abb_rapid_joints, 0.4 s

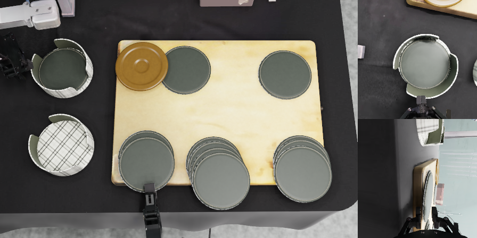R joints -33 39 -45 -116 -67 45 -18, 268 -130 32, 95 15 -28, 27 4 96, 19. L joints -72 30 83 -66 -16 45 -59, 512 127 44, 7 -25 -97, -96 -27 0, 0. Camera 157 -201 873, 29 3 -96, 3 -100 -2
T_ROB_R: MoveAbsJ [-32.9,38.6,-45.2,-116.4,-67.0,45.4,-18.4], vmax, fine, tool0;
T_ROB_R: g_MoveTo 19.4;
T_ROB_L: MoveAbsJ [-72.0,29.5,83.2,-66.4,-16.1,44.9,-58.8], vmax, fine, tool0;
T_ROB_L: g_MoveTo 0.0;

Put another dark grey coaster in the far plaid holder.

T_ROB_R: MoveAbsJ [-31.9,39.4,-45.2,-118.8,-68.1,46.2,-15.3], vmax, fine, tool0;
T_ROB_R: g_MoveTo 20.3;
